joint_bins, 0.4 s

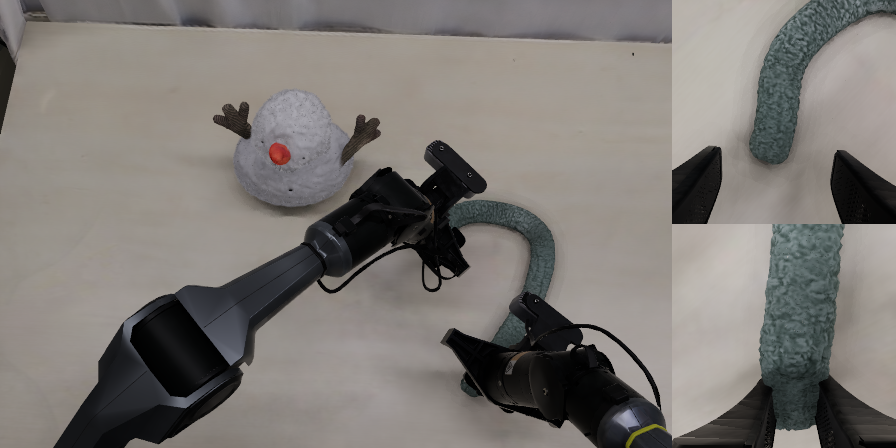R joints 26 89 -31 15 26 44, 213 -176 56, 12 18 -98, -50 -84 -22, 19. L joints -47 138 -114 -1 49 2, 401 -101 71, 26 -27 -93, -72 -69 0, 60. Camera 85 -4 925, 34 3 -94, 8 -100 0

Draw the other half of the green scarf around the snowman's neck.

128 128 128 128 128 128 0 129 142 118 123 125 143 149
